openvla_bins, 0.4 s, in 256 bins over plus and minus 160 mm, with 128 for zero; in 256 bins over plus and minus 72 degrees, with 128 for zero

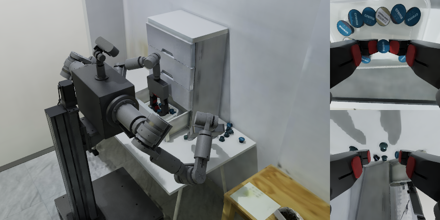R 219 168 1949, -6 24 97, -100 4 -7, 106. L -35 27 2213, 6 79 60, 58 47 -67, 3. Camera 1316, 0 -83 -56

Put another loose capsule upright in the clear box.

128 128 128 128 128 128 255 118 130 124 129 141 138 0
